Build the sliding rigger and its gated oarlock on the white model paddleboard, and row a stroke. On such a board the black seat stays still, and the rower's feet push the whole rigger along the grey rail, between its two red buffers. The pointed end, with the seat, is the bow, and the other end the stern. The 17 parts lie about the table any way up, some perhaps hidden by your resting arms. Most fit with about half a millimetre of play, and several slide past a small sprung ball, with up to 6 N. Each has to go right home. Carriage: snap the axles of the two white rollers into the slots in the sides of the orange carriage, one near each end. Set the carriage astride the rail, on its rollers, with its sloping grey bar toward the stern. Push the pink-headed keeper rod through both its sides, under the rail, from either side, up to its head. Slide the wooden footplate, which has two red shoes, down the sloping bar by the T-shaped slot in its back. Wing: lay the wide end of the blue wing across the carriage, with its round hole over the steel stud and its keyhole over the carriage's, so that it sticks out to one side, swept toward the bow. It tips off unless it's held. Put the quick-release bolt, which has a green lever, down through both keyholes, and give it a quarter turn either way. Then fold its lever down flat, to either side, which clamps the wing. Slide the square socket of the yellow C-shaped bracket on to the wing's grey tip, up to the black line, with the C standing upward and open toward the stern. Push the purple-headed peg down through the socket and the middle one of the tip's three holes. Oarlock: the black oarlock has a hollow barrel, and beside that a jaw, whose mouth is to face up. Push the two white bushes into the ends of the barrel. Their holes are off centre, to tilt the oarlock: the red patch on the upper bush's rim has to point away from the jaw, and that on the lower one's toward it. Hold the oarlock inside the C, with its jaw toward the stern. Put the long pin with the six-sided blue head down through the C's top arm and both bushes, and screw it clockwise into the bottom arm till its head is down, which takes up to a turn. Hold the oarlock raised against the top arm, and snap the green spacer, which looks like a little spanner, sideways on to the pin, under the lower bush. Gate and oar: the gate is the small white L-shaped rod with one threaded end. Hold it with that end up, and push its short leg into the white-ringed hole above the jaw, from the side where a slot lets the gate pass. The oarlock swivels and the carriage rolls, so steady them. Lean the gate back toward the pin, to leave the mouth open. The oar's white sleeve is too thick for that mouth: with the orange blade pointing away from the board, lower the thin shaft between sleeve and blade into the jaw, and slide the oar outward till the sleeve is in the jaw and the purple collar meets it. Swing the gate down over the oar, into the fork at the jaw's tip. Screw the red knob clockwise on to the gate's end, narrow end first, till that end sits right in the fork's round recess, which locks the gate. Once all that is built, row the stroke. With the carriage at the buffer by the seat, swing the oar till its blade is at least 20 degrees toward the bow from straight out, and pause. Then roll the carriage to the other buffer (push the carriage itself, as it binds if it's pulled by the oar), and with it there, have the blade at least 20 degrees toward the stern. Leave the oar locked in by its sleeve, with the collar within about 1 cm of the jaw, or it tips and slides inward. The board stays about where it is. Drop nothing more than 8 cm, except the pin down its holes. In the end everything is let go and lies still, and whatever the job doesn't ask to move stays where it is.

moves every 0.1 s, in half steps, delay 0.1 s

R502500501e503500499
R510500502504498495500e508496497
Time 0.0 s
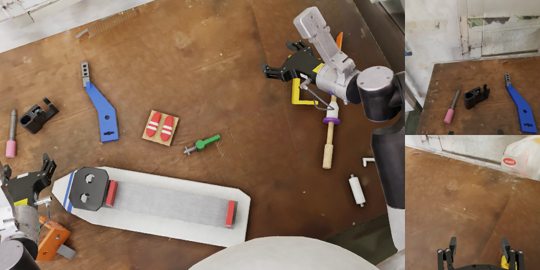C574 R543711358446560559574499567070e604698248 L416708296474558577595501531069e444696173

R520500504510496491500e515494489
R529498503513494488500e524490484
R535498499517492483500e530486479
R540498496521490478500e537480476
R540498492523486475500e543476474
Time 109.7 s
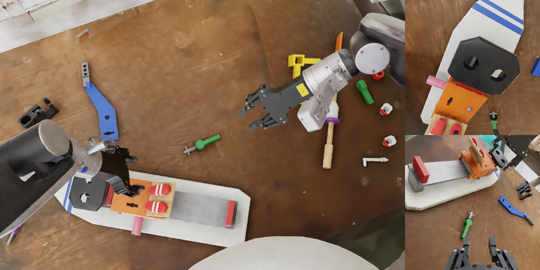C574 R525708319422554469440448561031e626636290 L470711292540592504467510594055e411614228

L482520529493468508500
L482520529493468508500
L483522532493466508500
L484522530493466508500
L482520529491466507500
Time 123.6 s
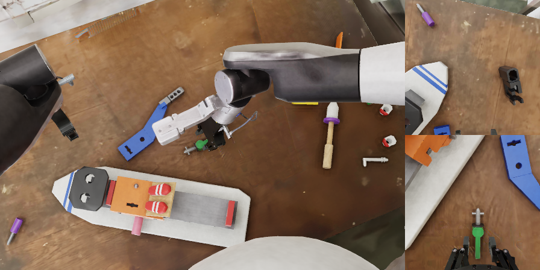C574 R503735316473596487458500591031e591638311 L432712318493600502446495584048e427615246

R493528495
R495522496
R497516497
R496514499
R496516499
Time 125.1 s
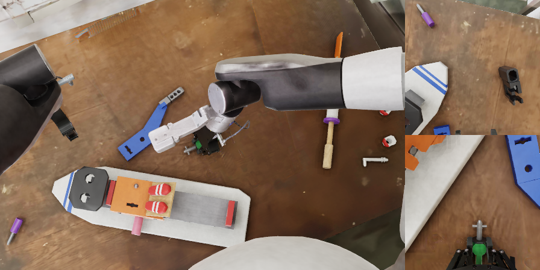C574 R500743314473595488458500591021e588642312 L432712318493600502446495584048e427615246

R502502501500500500480
hold
R502488501
R503474499
R498460499501498503490
R496454500503496503490
R497462501510488508490
R496470499515478512490
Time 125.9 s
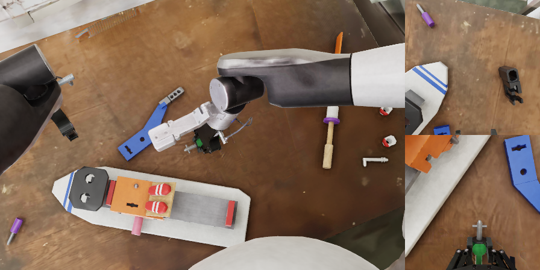C574 R500735314471595489454496589021e590638311 L432712318493600502446495584048e427615246

R500480496516474513490
R498484495518472516490
R498486495518472516490
R500486494518472516490
R498484493518472516490
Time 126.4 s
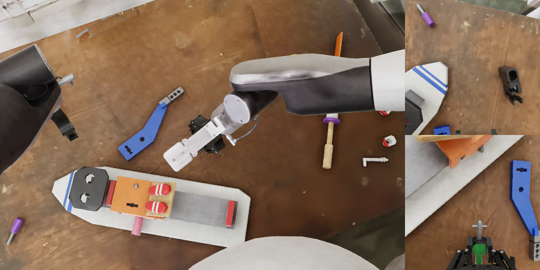C574 R500732313462592495436478574021e596636310 L432712318493600502446495584048e427615246

R500484494518472516490
R498484495518472516490
R498486493518474516490
R498486493518472516490
R498486493518472516490
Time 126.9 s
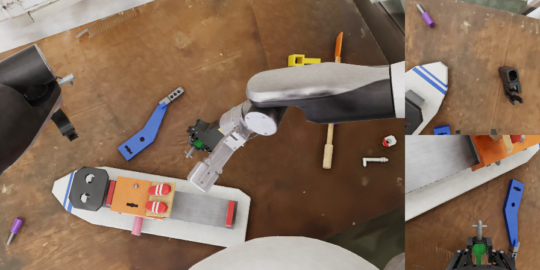C574 R499728311449586497423455546021e603634307 L432712318493600502446495584048e427615246

R498484495518472516490
R499484491518472516490
R498484493518472516490
R498486493518472516490
R498486493518474516490
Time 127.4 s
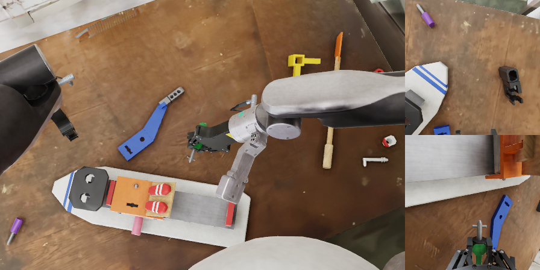C574 R498725309439579496422440519021e608633304 L432712318493600502446495584048e427615246

R499486491518472516490
R498484493518472516490
R500486496516474515490
R499486497518474516490
R499486497518472516490
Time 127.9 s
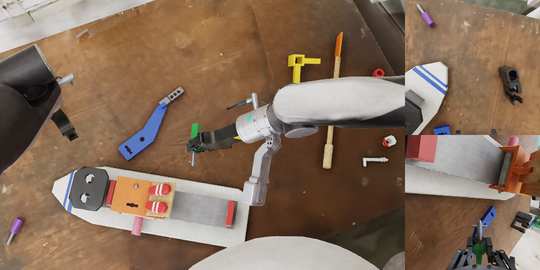C574 R498721307429569491432428485021e611633302 L432712318493600502446495584048e427615246

R500488496516472515490
R501488496518474516490
R500488494518474516490
R500490494516472515490
R500488496518472516490
